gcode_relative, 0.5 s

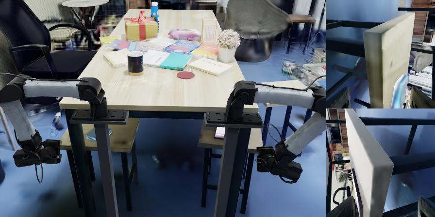R 136 -427 -269, 92 4 -40, -39 -8 -92, 63. L 148 511 -275, 90 -9 -43, 43 -3 90, 60. Camera -930 -32 580, 87 4 -50, 5 -100 0

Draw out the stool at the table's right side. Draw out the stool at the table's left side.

T1 G91 G1 X1.3 Y0.9 Z-1.5 A0.4 B-0.1 C-0.1 S62.4
T2 G91 G1 X6.8 Y-1.4 Z-9.0 A-0.1 B-1.2 C1.4 S60.1
